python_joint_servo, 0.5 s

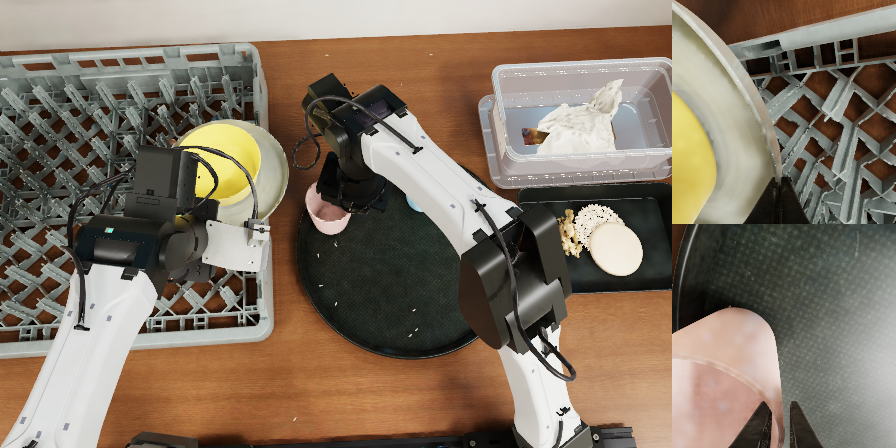R joints 32 129 113 -74 -2 52, 371 -11 90, 0 5 -100, -34 -94 -5, 10. L joints -11 77 64 -53 0 90, 304 192 170, 40 -8 -91, -90 18 -40, 2. Camera 28 28 885, 37 -1 -93, -5 -100 0
right.servo_j([0.555, 2.245, 1.980, -1.293, -0.038, 0.900])
right.gripper.move(0.010)
left.servo_j([-0.186, 1.337, 1.110, -0.933, -0.009, 1.577])
left.gripper.move(0.002)

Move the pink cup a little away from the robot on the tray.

right.servo_j([0.555, 2.245, 1.972, -1.288, -0.038, 0.902])
right.gripper.move(0.000)
left.gripper.move(0.000)
